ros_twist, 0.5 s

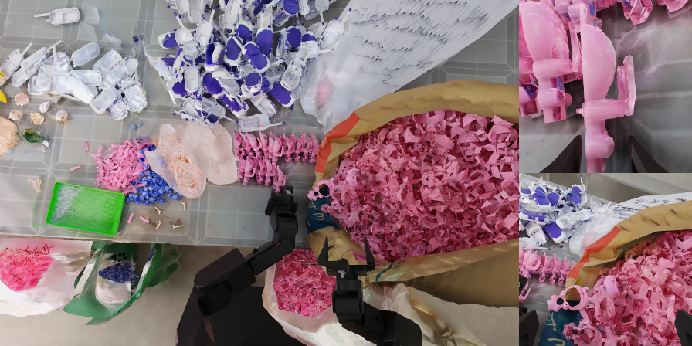R 429 -228 339, 96 -1 -28, 8 -96 28, 99. L 580 -48 17, 70 15 -70, -3 -97 -24, 33. Camera 449 9 1509, 13 1 -99, 5 -100 0

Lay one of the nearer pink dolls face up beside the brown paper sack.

right_twist: {linear: {x: 0.000, y: 0.000, z: 0.000}, angular: {x: 0.00, y: 0.00, z: 0.00}}
right_gripper: {position: 0.099}
left_twist: {linear: {x: 0.001, y: 0.001, z: -0.004}, angular: {x: 0.01, y: 0.01, z: 0.00}}
left_gripper: {position: 0.034}
